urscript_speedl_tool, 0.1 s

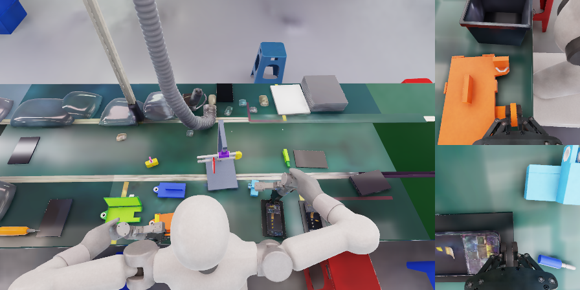R 320 1228 440, -18 98 -4, 6 5 100, 8. L -227 1215 254, 70 70 9, 13 0 -99, 8. Camera 1244, 1 84 55, 100 -2 0

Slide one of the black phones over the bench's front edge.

speedl(in_tool([0.003, -0.027, -0.006, 0.01, 0.02, 0.00]), a=5) # right
rq_move(181) # right
speedl(in_tool([0.000, 0.000, 0.000, 0.00, 0.00, 0.00]), a=5) # left
rq_move(255) # left
